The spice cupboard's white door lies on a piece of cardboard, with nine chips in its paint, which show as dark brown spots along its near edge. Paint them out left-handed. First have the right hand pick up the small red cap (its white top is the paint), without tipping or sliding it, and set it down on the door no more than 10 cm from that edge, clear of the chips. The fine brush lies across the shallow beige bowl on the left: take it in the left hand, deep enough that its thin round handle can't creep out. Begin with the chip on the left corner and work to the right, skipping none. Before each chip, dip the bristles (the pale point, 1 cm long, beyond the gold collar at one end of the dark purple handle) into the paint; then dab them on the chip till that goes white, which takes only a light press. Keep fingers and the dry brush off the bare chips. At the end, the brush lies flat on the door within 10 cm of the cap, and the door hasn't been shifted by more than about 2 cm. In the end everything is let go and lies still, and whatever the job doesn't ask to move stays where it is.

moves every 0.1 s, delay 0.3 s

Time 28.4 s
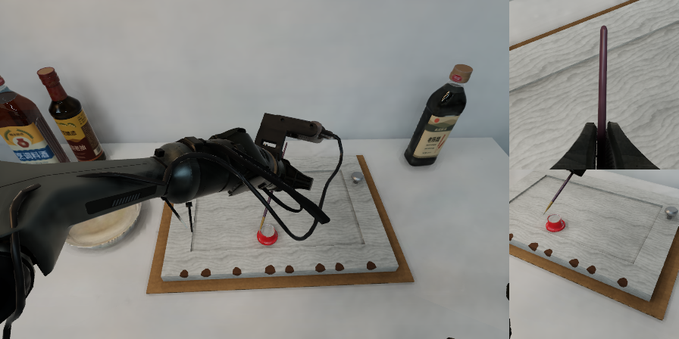C546 R556587280455545577586500551099 L506608350526576560592499461004

L453502488497489501497
L454503488497489501497
L455504488498489500497
L455505487498490500497
L469502492499493500497
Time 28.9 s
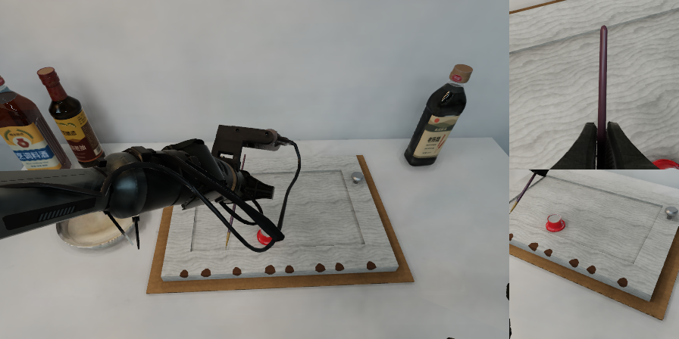C546 R556587280455545577586500551099 L488610344516580558597499475004

L472503493499493500497
L470505492499493500497
L475507493500494500497
L481508496500495500497
L491507500
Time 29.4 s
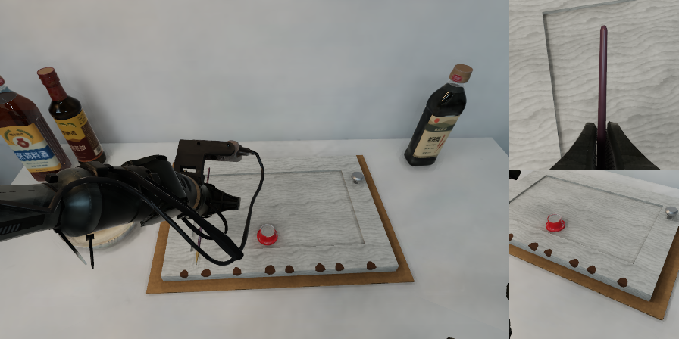C546 R556587280455545577586500551099 L474613338508582557599500487004

L496507503
L497508504
L496512505
L496499506
L496486508
